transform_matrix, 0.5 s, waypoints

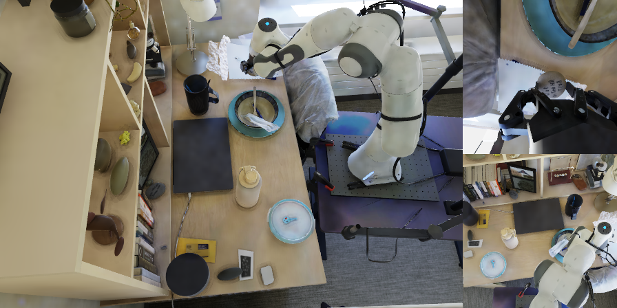R 500 -423 96, 10 -22 -97, 89 46 -1, 71. Camera 550 603 1231, 2 -45 -89, -100 -6 1
matrix: -0.448 0.888 0.102 0.500 0.860 0.459 -0.224 -0.423 -0.246 -0.013 -0.969 0.096; gripper: 0.071

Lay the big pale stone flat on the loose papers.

matrix: -0.369 0.924 0.100 0.495 0.893 0.382 -0.236 -0.493 -0.257 0.003 -0.966 0.066; gripper: 0.031
